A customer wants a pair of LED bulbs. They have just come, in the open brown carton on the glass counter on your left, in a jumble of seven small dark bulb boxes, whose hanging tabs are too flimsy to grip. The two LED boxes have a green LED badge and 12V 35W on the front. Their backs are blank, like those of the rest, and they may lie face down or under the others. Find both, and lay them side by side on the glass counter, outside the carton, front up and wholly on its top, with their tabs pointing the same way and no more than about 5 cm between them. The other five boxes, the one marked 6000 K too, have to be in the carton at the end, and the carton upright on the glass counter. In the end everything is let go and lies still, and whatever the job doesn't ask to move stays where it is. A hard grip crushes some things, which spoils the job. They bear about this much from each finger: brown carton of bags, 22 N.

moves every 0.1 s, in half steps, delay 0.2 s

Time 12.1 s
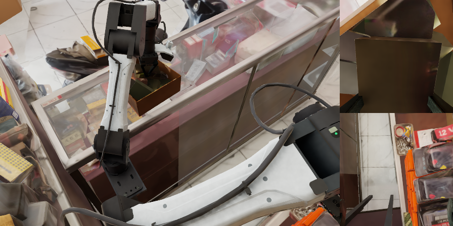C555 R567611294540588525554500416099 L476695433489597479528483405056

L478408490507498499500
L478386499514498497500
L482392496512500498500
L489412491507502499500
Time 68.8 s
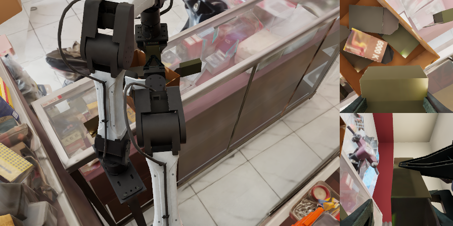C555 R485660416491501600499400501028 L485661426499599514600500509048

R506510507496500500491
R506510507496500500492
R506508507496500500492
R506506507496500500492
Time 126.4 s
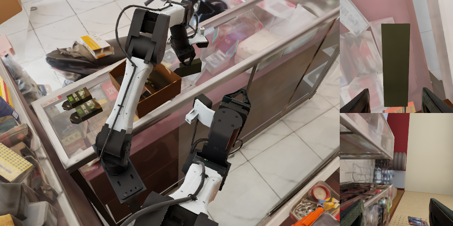C555 R545639358543520588508402518064 L517697450522598504535496407053

L512480507504502495500
L509482508
L507484509
L503486508
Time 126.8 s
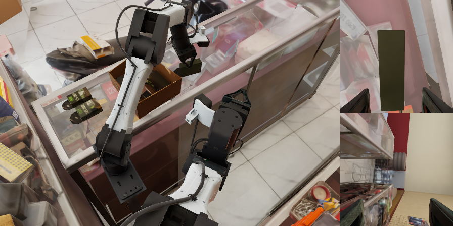C555 R545639358543520588508402518064 L518696449524597504535495406053

L500490504
L497494501
L498496499
L498496499
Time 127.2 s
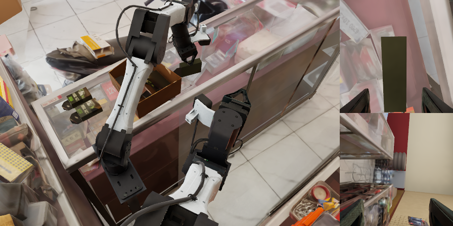C555 R545639358543520588508402518064 L519695450525597505534496406053

L498496499
L497496501
L498496499
L498496499
L498496499
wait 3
L496504498
L496504498
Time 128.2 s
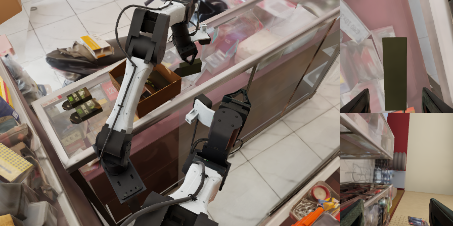C555 R545639358543520588508402518064 L519694451525597506534497406053

L496504498
L496516494497500501500
L498528490495500502500
L499542487492500503500
L502552486492500503500
L505566485492500503500
L507580483492500503500
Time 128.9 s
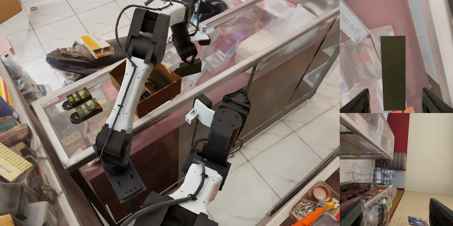C555 R545639358543520588508402518064 L519695450525597506534497406053

L507582488492500503500
L508584492492500503500
L503582493492498503500
L502572496492498503500
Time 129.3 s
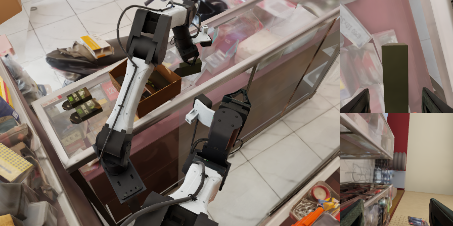C555 R545639358543520588508402518064 L521698451526596508533499406053

L500556496492498503500
L498548495492496503500
L499542497495496502463
L499538497495496502463
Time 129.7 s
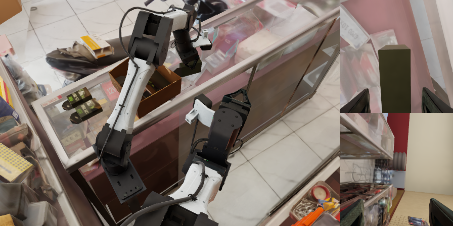C555 R545639358543520588508402518064 L521702451526596507533498406053

L499538497495496502484
L499538497495496502500
L499538497495496502500
L499538497495496502500
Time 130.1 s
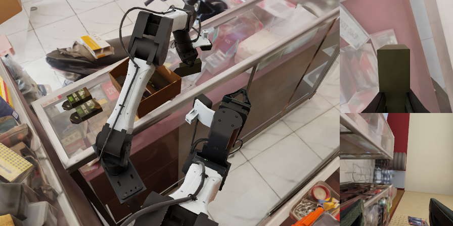C555 R545639358543520588508402518064 L521702451526596507533498406021

L500518500497498501506
L500500500
L500476500499500502500
L501454503502500501500
L496422509505498498500
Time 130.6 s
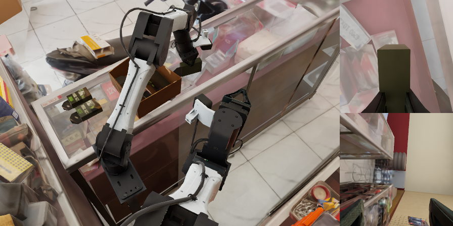C555 R545639358543520588508402518064 L522702452526596507534498406021

L493390517508498497500
L484358521511496496500
L478334530516496494500
L475350522516498494500
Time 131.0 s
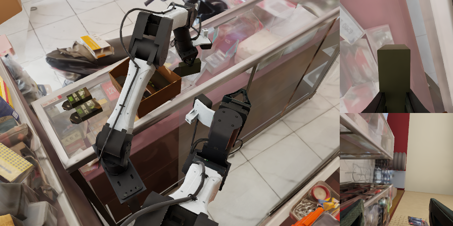C555 R545639358543520588508402518064 L520698449524597502534494406021

L472376514513500495500
L482422505508502497500
L496452505508504497500
L499458506508504497500
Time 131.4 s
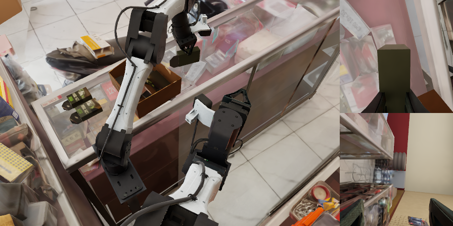C555 R545639358543520588508402518064 L518684450524597503536494407021

L498460506508504497500
L499460506508504497500
L499460506508504497500
L498460506508504497500
L498460506508504497500
L499460506508502497500
L499462506506502496500
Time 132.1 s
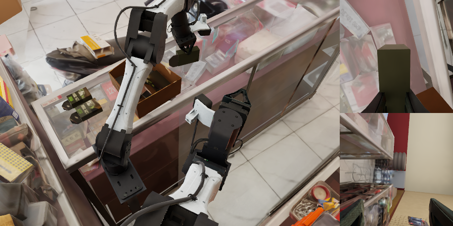C555 R545639358543520588508402518064 L517684450524597503535494406021

L499470506
L499484506
L497496501
hold
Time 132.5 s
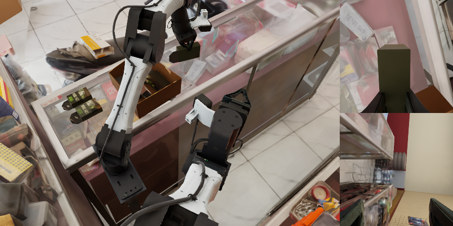C555 R545639358543520588508402518064 L518678451525597506533497406021

hold
L502504496
L502504496
L502504496
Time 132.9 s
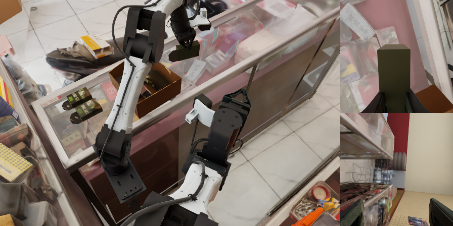C555 R545639358543520588508402518064 L517678451525597506533497406021

L501504498
L499504497
L499504497
L501504498
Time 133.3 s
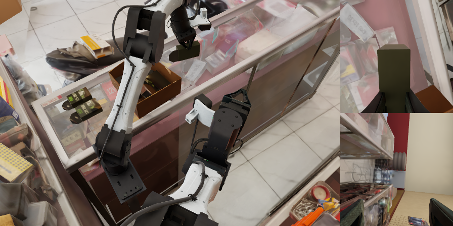C555 R545639358543520588508402518064 L517678451526597506533497406021

L483498493497496501500
L469492486495494502500
L437480484497488503500
L415470485499484502500
L389472480499482502500
L374480480499480502500
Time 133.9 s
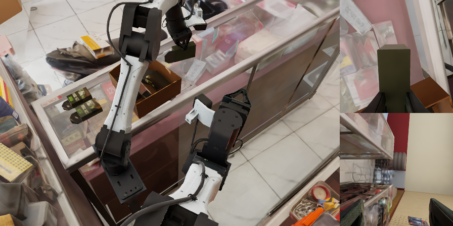C555 R545639358543520588508402518064 L511676448525597504537494407021

L367498475499482502500
L370512474499484502500
L375518472497486501500
L378516475497486501500
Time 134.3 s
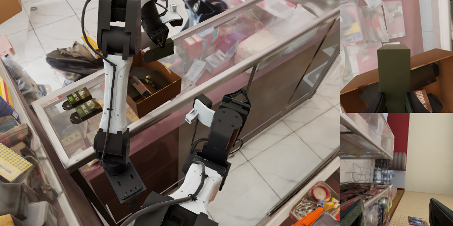C555 R545639358543520588508402518064 L486672445523597507551494414021

L398530479499490502500
L416542483499494502500
L454584480494500499500
L481618479489502500500
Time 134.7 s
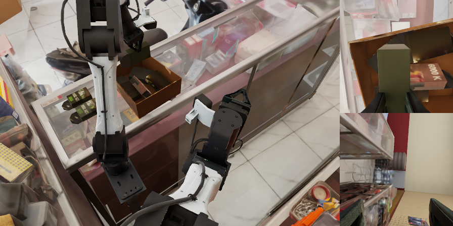C555 R545639358543520588508402518064 L468674442522597509558494419021

L510628482487506499500
L526636481486508498500
L525622483486506498500
L522602484487504499500
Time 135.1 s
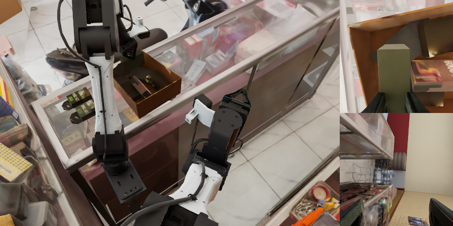C555 R545639358543520588508402518064 L463687442522597511559496419021

L518570493494504499500
L512552498496502500500
L510538498496502500500
L507530499496500500500
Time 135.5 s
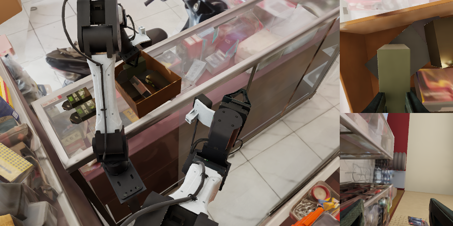C555 R545639358543520588508402518064 L464694443522597512558497419021

L508530497494500499522
L508530497496500500522
L507530499496502500512
L508530497
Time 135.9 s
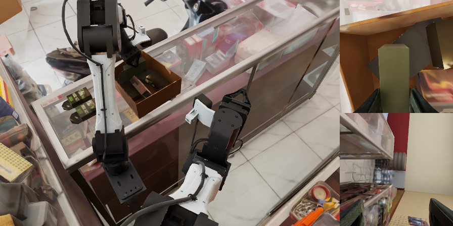C555 R545639358543520588508402518064 L464694443522597512558497419041

L508530497
L508530497
L508530497
L506524496
L503514499
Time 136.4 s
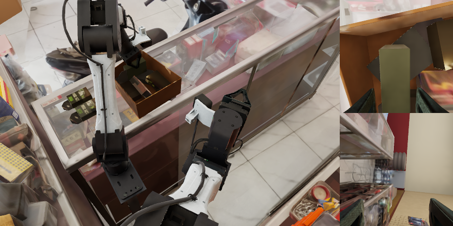C555 R545639358543520588508402518064 L465695443522597512558497419042

L501504503
hold
hold
hold
